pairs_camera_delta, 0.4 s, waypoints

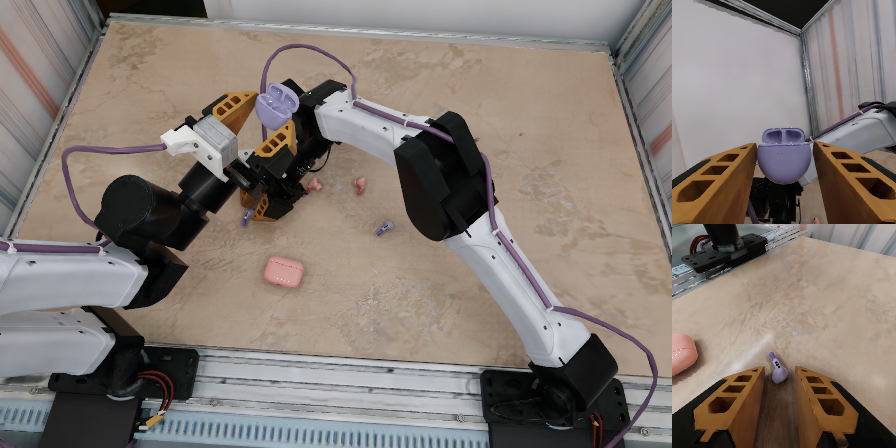R -143 -26 812, -67 70 25, -57 -70 43, 28. L -81 -132 568, 64 -77 2, 76 63 -18, 49. Camera 716, 2 -48 -87

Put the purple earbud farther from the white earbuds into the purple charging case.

R: position x=-1 y=+2 z=+0 rotation rx=+0.9 ry=-1.4 rz=-0.4 | L: position x=+0 y=+0 z=+0 grip=-4
